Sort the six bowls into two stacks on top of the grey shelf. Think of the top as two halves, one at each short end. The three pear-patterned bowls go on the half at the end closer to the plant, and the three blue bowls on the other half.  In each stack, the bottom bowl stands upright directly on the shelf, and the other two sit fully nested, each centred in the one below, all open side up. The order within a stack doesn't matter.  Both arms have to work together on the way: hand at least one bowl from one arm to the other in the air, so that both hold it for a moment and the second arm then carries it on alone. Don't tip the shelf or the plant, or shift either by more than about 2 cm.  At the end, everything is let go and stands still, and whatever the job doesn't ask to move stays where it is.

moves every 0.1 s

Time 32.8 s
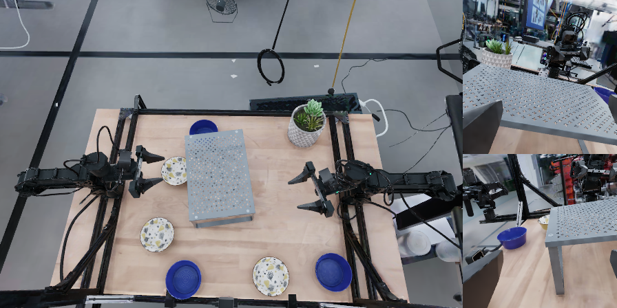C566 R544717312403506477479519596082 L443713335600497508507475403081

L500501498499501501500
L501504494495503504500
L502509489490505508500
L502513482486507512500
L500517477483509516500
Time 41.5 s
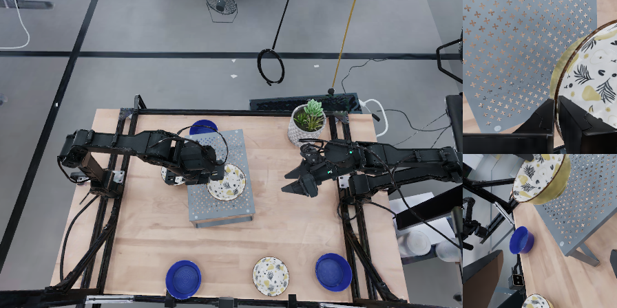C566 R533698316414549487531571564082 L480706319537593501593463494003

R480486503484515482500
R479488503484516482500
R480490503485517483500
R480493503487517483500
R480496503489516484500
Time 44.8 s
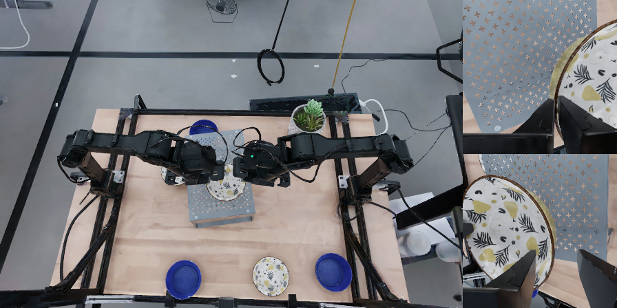C566 R508703320448586501586552496031 L480706319537593501593463494003

R498504500
R498504500
R497504499
R497504500
R497504500
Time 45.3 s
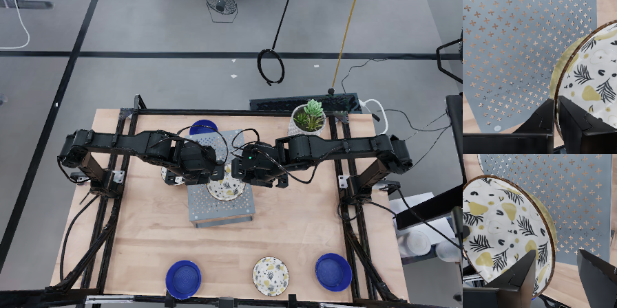C566 R507705320448586501586552496031 L480706319537593501593463494003

R497504500
R497503500
R498503499
R499502500500500500469
R500500500500500500469
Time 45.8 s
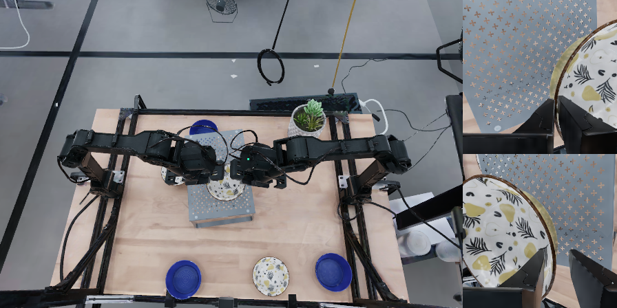C566 R506707320448585501585552496012 L480706319537593501593463494003

R500500500500500500482
hold
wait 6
L500499499500500500517
L500500500500500500518
L500500500500500500514
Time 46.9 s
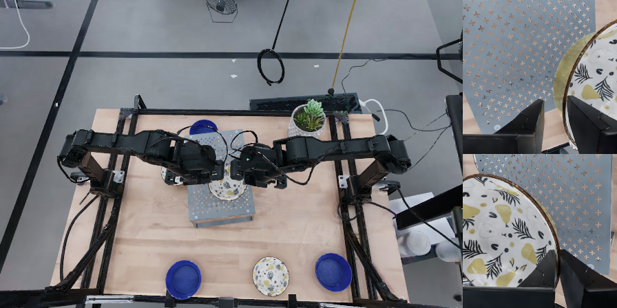C566 R507707320449586501586551496003 L480705319537593501593463494019

R499498500
R499498500
hold
hold
L493491501500500500510
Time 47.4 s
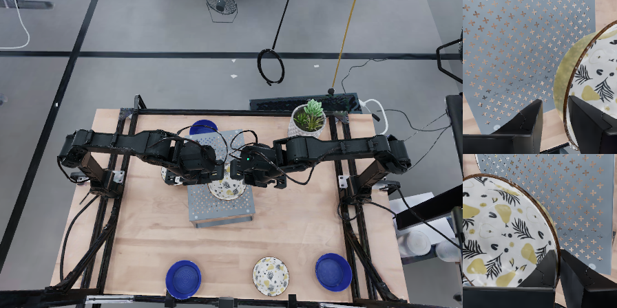C566 R506707320449586501586551496003 L479705319537593501593463494021

L487482502500500500510
L473470506500499500506
L463464508
L463468509500498499500
L468475508
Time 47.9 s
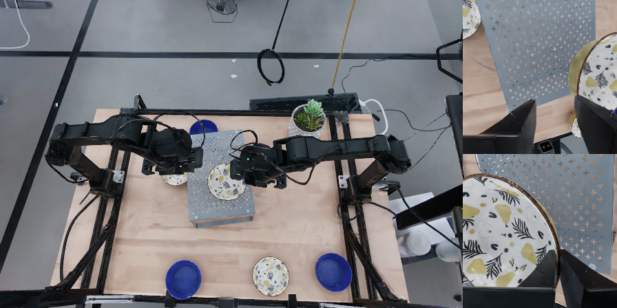C566 R506707320449586501586551496003 L466691323538593502593462496029

L482487505
L493495501
hold
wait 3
R497502510500503500498
R491506534501509498498
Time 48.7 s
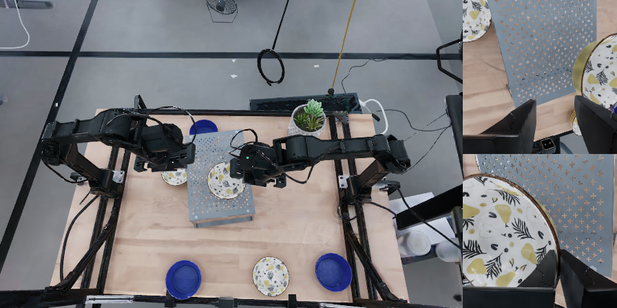C566 R506707323449586502586551493003 L462688324538592502592462497029

R488510562500515495498
R491513578500518494498
R497513576499517495498
R500509553499512496498
R500504523500505498498
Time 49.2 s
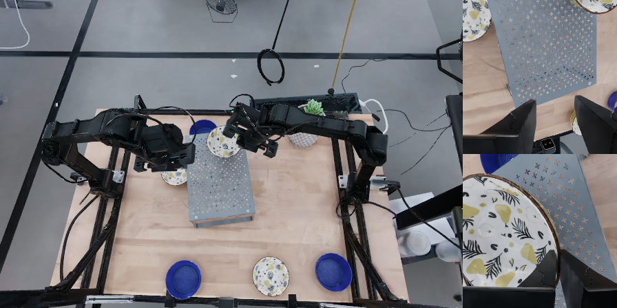C566 R504712354458590514585544471003 L462688324538592502592462497029

R500501504
hold
hold
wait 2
L499502501
L498506506500500501500
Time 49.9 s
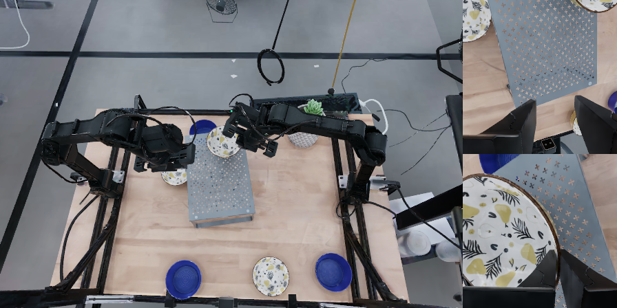C566 R504713354458590514585544471003 L462689324538593502593462497029

L496512513501501502500
L493517519501502502500
L489523522501503502500
L486528526500503502500
L482532528500504502500
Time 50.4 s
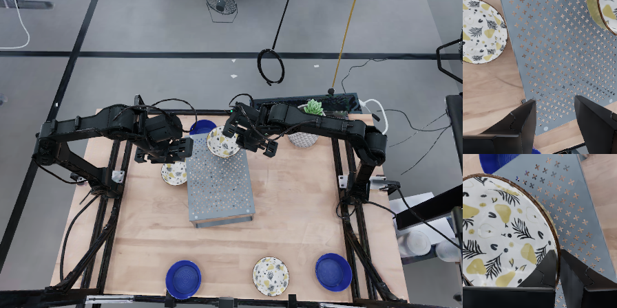C566 R504713354458590514585544472003 L457700335534594501594466493029

L477537528500504502500
L474540526500504501500
L472543524500504501500
L470545521500504500500
L468545517499504500500
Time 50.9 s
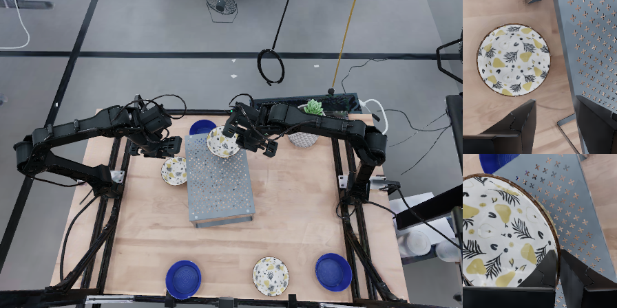C566 R504713354458590514585544472003 L444720347533594498593467486029

L468544513499504499500
L470541509500504498500
L472538505500503498500
L476533502500503498500
L481527500
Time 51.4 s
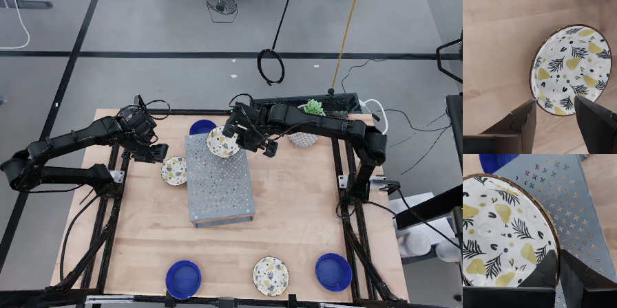C566 R504713354458590514585544472003 L430739351536593495591464482029

L486520500500501499500
L492512499
L497505499
hold
hold
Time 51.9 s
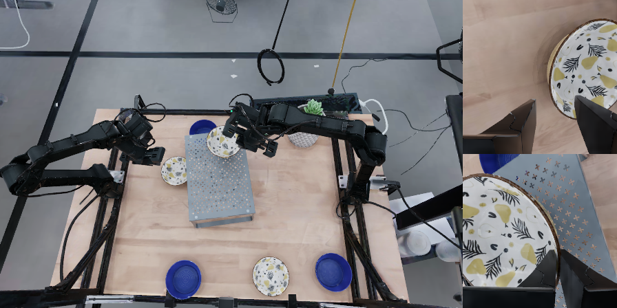C566 R504713354458590514585544472003 L427743351536593495591463481029

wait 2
R501503501 L502505501
R501507502499501500498 L505510502
R501509503 L506514502500501500500
R501509503499501499498 L506514501
R501508502 L505514501
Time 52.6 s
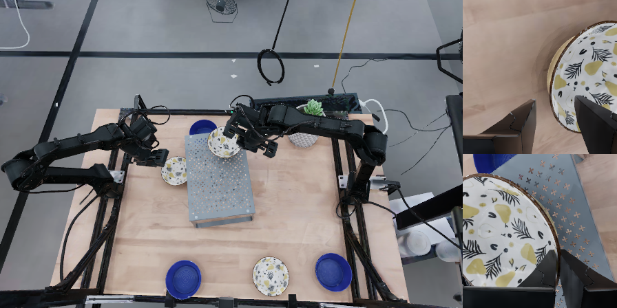C566 R505716355459590513585543470003 L429749351537593494591463480029

R501508502500501499498 L505512501
R500508502 L504512500
R500507501 L504512500
R500505500 L503508500
R500503500 L501504500
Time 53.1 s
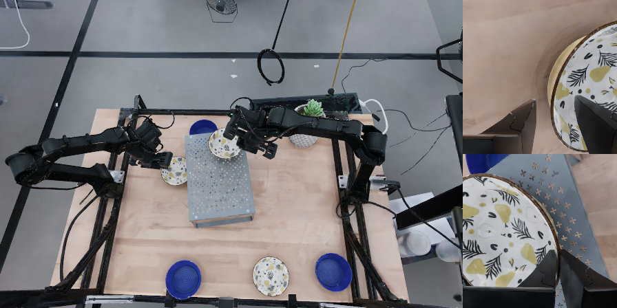C566 R505719356460591514585542470003 L431753351537593494590463479029

R500501500499500500514 L500502500500500499470
R500500500499500500510 L500501500500500499470
R500499500500500500507 L500500500500500500483
hold
hold
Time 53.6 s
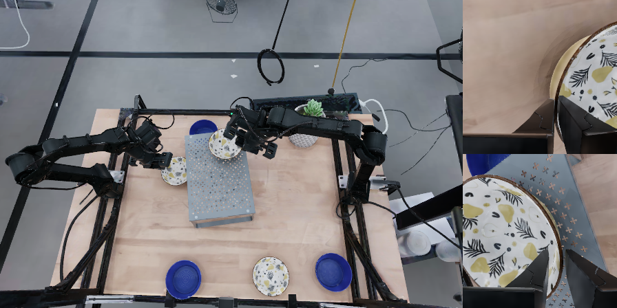C566 R505719356460591513585542470013 L431754351537593494590463480003

hold
R504495498500500499517 L491493499
R507488496500500500517 L482486498500499500498
R516478489500497500511 L476470497500497499498
R523472484500496500500 L472457495500495500498
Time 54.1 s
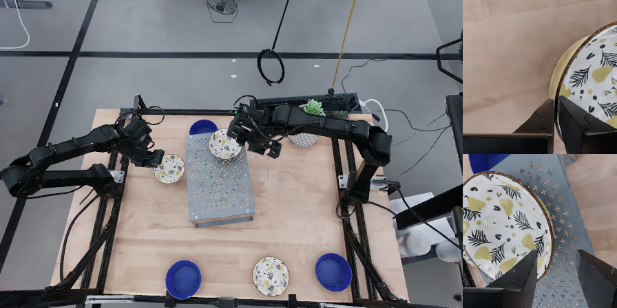C566 R509713353460591513586542471029 L424746350537593495591462483003

R528471478500495500500 L482447496500494499498
R530470476500495500500 L493444497500494499498
R533471474500495500500 L505443499500494499498
R534470473500495500500 L512444499500494499498
R529474476500495500500 L515453500499494499498
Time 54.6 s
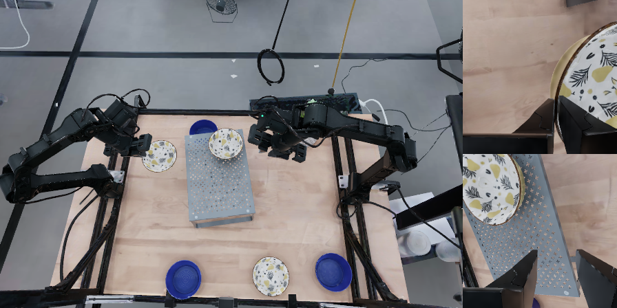C566 R524698340458591509588542479029 L424718350539592499592461492003

R525478480500496500500 L516462500499494499498
R514489489 L509481500500497500498
R505496496 L503493500
hold
hold
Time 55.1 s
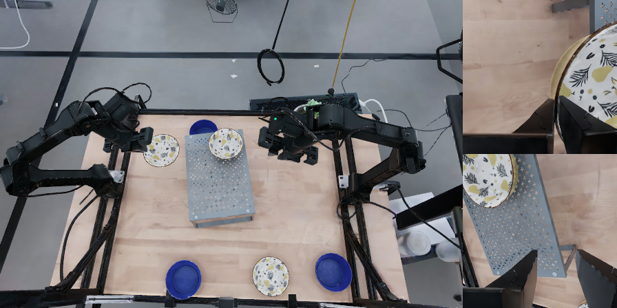C566 R529693336458590508589543481029 L427711350539592501592461495003

hold
R500502497500498500500
R500507487500493499500
R500513472501487498500
R503520458501481498500
R508525448501476497500
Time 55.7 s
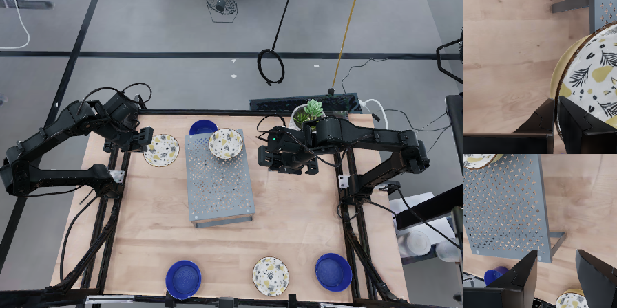C566 R529700324460592500592540500029 L427711350539592501592461495003

R514530441502471497500
R522534436502468497500
R531538434502465497500
R541541436502464496500
R549543442503463497500
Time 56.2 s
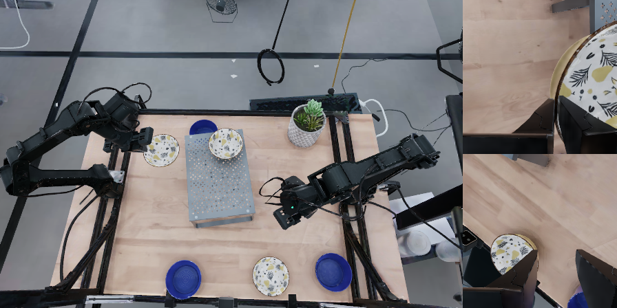C566 R542718292471594483578534553029 L427711350539592501592461495003

R555542450503463497500
R558542460503464497500
R557539470503466498500
R555536478502469498500
R549531487502473498500
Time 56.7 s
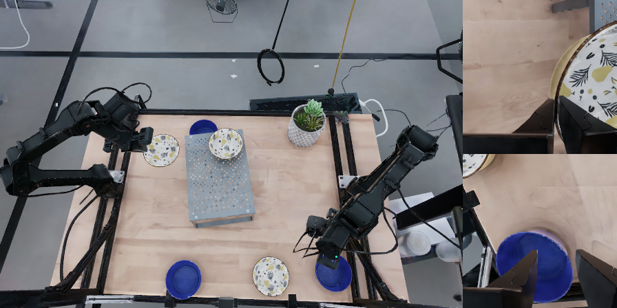C566 R569737274488596475537528589029 L427711350539592501592461495003

R540525493502478499500
R530519497502483499500
R518511499501490500500
R507504500500497500500
hold
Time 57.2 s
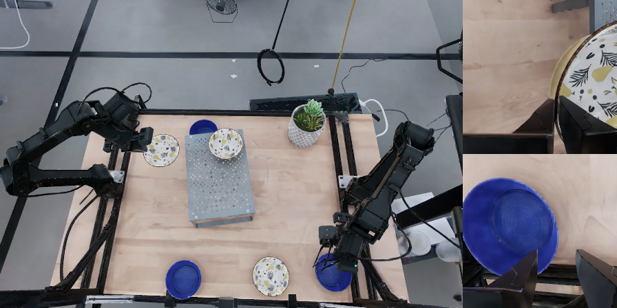C566 R580744272495597475518526595029 L427711350539592501592461495003

hold
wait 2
L504498502500499500498
L512493506499497500498
L525486511500496500498
L537482514500494501498
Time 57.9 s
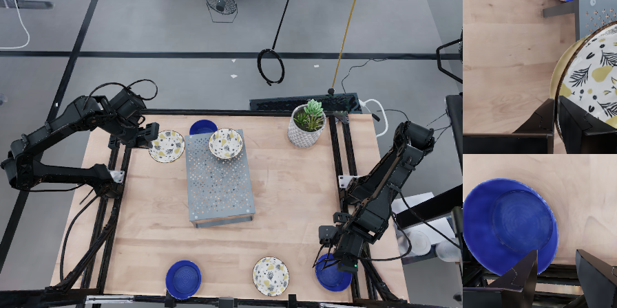C566 R580744272495597475518526595029 L434707352539592502592461499003

L549481516500492501498
L558483515500491500498
L564487511500490499498
L566491506500490498498
L563496501500491498498
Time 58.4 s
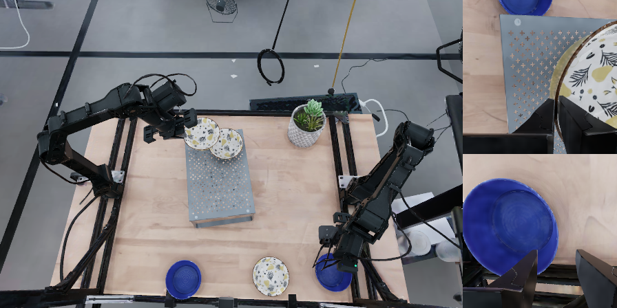C566 R580744272495597475518526595029 L464702357538592508591462513003

L555499498500492498498
L543501496500494498498
L527501497500497499498
L511501499
L502500500
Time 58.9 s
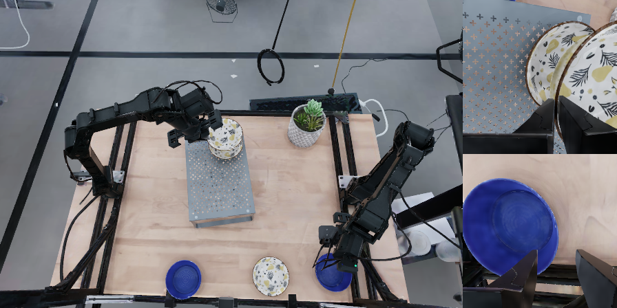C566 R580744272495597475518526595029 L479703355538592511590460519003

hold
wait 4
R500504500 L500505501
R500509499 L501512501
R500512499 L501515502
R500510499 L501512501
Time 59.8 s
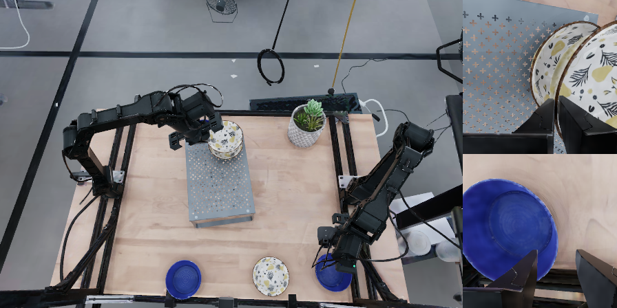C566 R579747272494597474518526595029 L479707355538592511590461520003

R501510500 L500512500500499500498
R500510499500499499500 L500513501
R500512499 L500516501
R500509499 L501510501
R500508499 L501510500500500501498
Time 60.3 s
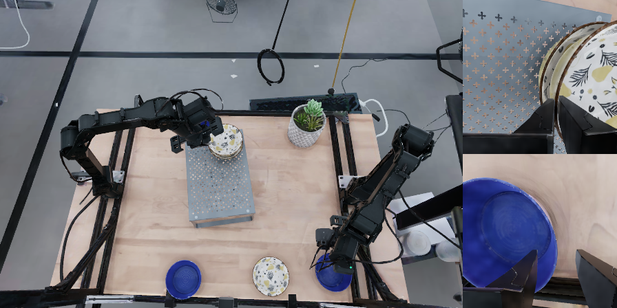C566 R579752272495597474518526595029 L479713356538592511590461520003

R500510498 L500512501
R500508499 L500510500
R500505500 L500506500
R500502501500501500471 L501501500500500500514
R500501501500500500471 L500502500500500500510
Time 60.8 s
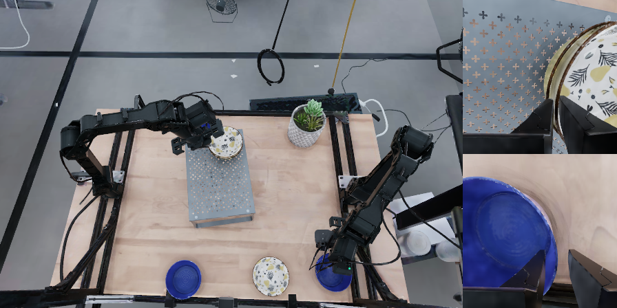C566 R579754271495596474518526595010 L479716356537592511590461520009

R500501500500500500483 L500500500500500500506
hold
hold
hold
R500490501500501500499 L497494501500499500518
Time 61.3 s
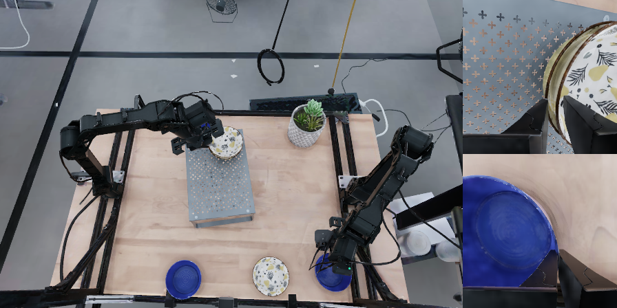C566 R579754271495596474518527595002 L479716356538592511590461520015

R500480501 L492487502500498500518
R495465502499506500499 L481476509500495500511
R493456505499511499499 L473468515500492500500
R485452508499513500499 L466465522500490500500
R481455511499513500499 L463466525500490500500
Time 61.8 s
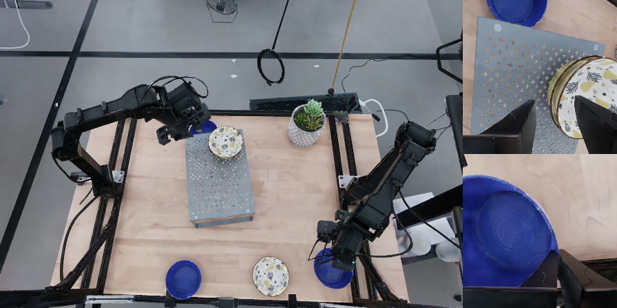C566 R575735274492596474532527591002 L468702363536592516587461531029

R479465513499513501499 L466472524500490500500
R479474513499512501499 L471476522500491500500
R487487508500507500499 L484487512500495500500
R496495502 L495495503
L500500499
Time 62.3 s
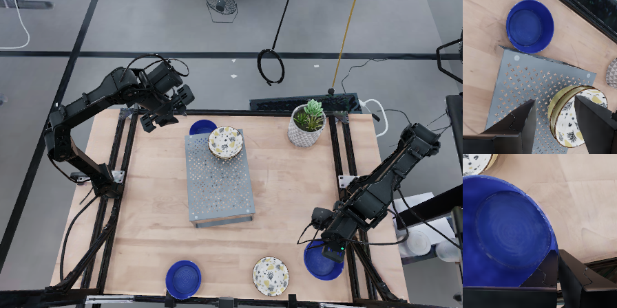C566 R569727278488596475543527586002 L459694370534592520583461539029

hold
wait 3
L501506503500501501500
L504520511500504503500
L506538521500509506500
L504556529500513508500
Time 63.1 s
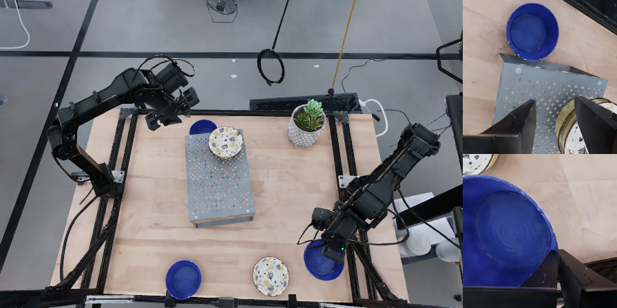C566 R569727278488596475543528586002 L460705376531594517588466532029

L499569532499516508500
L493574531498517508500
L486572526497516507500
L482564519497514505500
L483550513498511503500
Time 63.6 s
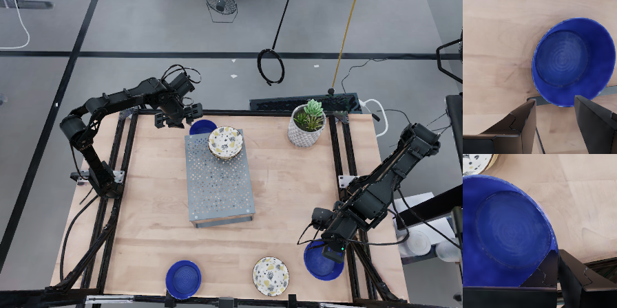C566 R569727278488596475543528586002 L455739388523597505597477509029

L488531507499507501500
L495512502499503500500
L499502500
hold
hold
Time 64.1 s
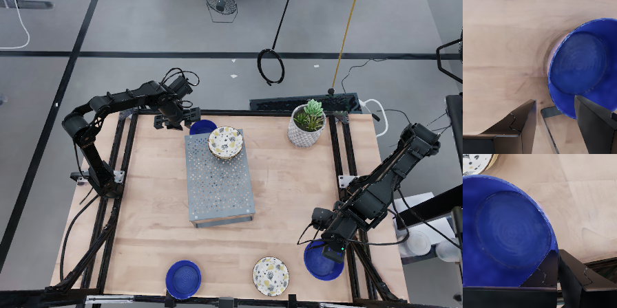C566 R569727278488596475543528586002 L453744389523597503597477505029

hold
R495498500499502500499
R482493501500508500499
R464486503500516500499
R447480506500524501499
R433478514500530501499
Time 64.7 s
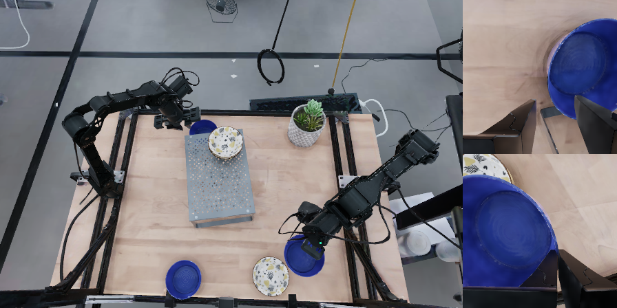C566 R553721280482596479563528572002 L453744389523597503597477505029

R424477525500534501499
R420480537500536500499
R420484549500536500499
R426489557499534500499
R436493561499532501499
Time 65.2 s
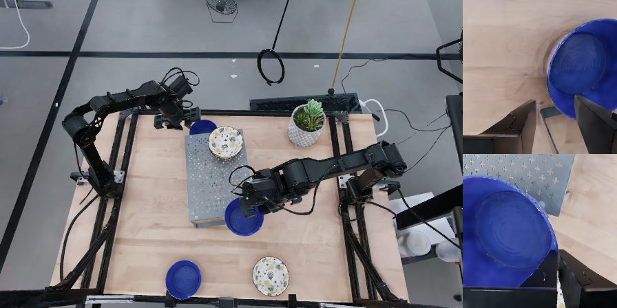C566 R516713304472596493593529523002 L453744389523597503597477505029

R450497559500528501499
R465499548500521500499
R480500531500512500499
R493500512500505500499
R499500502
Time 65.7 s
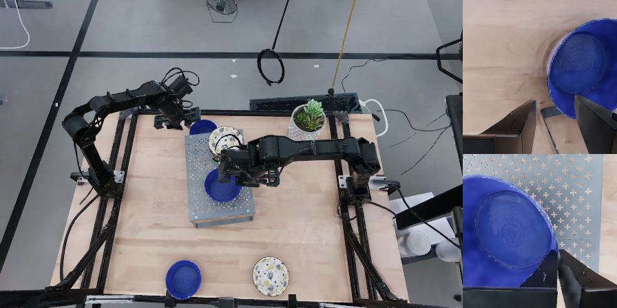C566 R504713321471596500596529499002 L453744389523597503597477505029

hold
hold
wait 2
R500503500 L501506502
R500508500 L502512503
R500510500500500499499 L502515503
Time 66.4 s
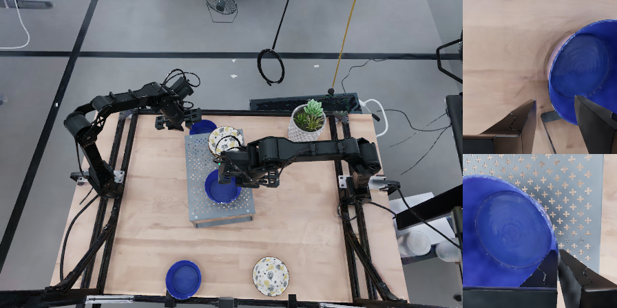C566 R504715321471596501596529499002 L453747390523597503597477505029

R500509500 L502515503501501500500
R500509500 L503514503
R500509500500500499499 L502513502
R499507500 L502512501
R500508500 L502512500
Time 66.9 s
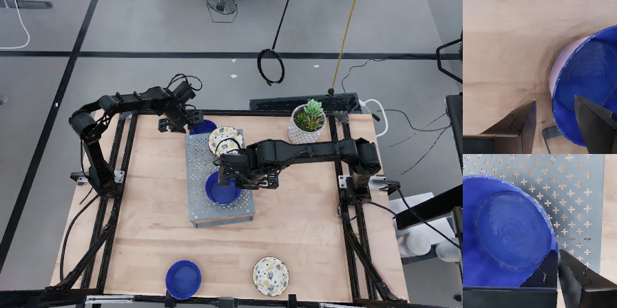C566 R504719321472596501596528499002 L455754391523597503597477504029

R500506500 L502508501
R500503500 L501505500
R500501500500500499514 L501501500500500500471
R500501500500500499511 L499501500500500500471
R500501500500500500508 L500500500500500500483
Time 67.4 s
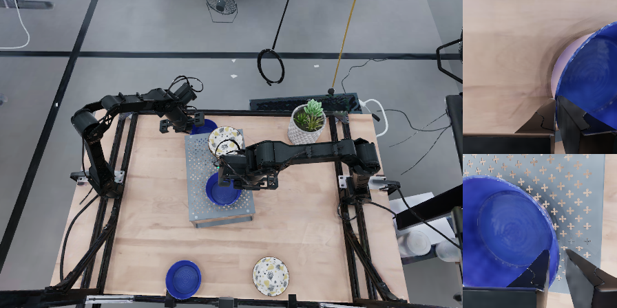C566 R504720321473596501596527499012 L455755391523597503597476504002

hold
hold
hold
R503493498500499500518 L496492506
R505488497500498500518 L491484513
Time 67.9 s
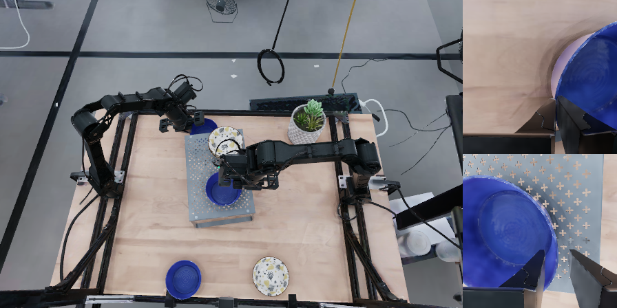C566 R505719320473596501596527499023 L454754392523597503597477504002

R513480490500495502512 L488466516500500498499
R520474484499492503500 L489452513
R524471478499491504500 L492444505501500497499
R526471476499491504500 L495444498501500497499
R529471474499491504500 L499444492500500496499
